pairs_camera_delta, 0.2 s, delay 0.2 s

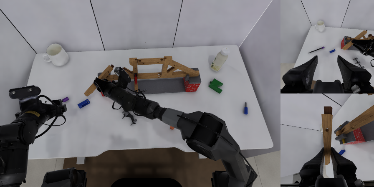R -174 -42 750, -70 -35 63, 47 44 76, 18. L -312 37 618, -11 -27 96, 98 -16 7, 59. Camera 834, -2 -44 -90

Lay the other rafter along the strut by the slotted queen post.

R: position x=+12 y=-54 z=-5 rotation rx=+14.4 ry=+9.1 rz=+11.5 grip=-18 | L: position x=+0 y=+0 z=+0 grip=+1
